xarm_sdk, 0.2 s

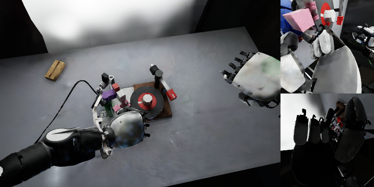R 413 -287 189, 11 30 -95, -79 -55 -27, 34, tips 43 104 69, 46 44 74, 27 74 5, 40 74 -9, 51 73 -27. L 394 42 60, -1 -1 -100, 1 -100 1, 10, tips 36 -90 67, 34 -53 68, 12 -75 5, 24 -77 -10, 38 -77 -26. Camera 224 18 640, 42 -7 -90, -16 -99 0
right.set_servo_cartesian([412.6, -286.8, 188.6, -164.3, 10.1, -52.7])
right.set_gripper_position(301)
right.move_thumb(42.7, 103.8, 69.4)
right.move_index(45.6, 44.2, 74.2)
right.move_middle(26.8, 74.3, 4.5)
right.move_ring(40.2, 74.3, -9.0)
right.move_little(51.4, 72.9, -27.0)
left.set_servo_cartesian([394.4, 41.7, 59.8, 179.6, 0.8, 0.8])
left.set_gripper_position(89)
left.move_thumb(35.9, -90.1, 66.5)
left.move_index(34.5, -52.9, 67.9)
left.move_middle(12.3, -74.6, 4.9)
left.move_ring(24.2, -76.5, -9.6)
left.move_little(38.1, -77.5, -25.8)

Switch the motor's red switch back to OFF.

right.set_servo_cartesian([412.7, -286.8, 188.5, -164.4, 10.1, -52.7])
right.set_gripper_position(352)
right.move_thumb(42.7, 103.3, 69.4)
right.move_index(45.6, 44.4, 74.2)
left.set_servo_cartesian([392.1, 50.7, 90.4, 179.2, 1.1, 1.7])
left.set_gripper_position(125)
left.move_thumb(35.9, -90.3, 66.6)
left.move_index(34.5, -52.6, 68.0)
left.move_little(38.0, -77.5, -25.9)
